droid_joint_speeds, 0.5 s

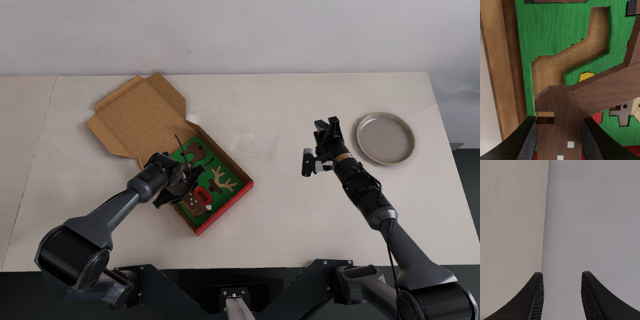R joints 1 75 -39 -34 -6 -59, 381 -233 227, 88 20 -43, 42 10 90, 30. L joints -31 98 -57 -5 53 -66, 253 145 90, 3 -4 -100, 63 -78 5, 35. Camera 7 -11 956, 37 -1 -93, -2 -100 0

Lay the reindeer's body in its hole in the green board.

[-0.14, -0.03, -0.16, 0.51, 0.36, 0.04, 0.70, 0.00, 0.19, 0.14, 0.00, -0.31, -0.02, 1.00]
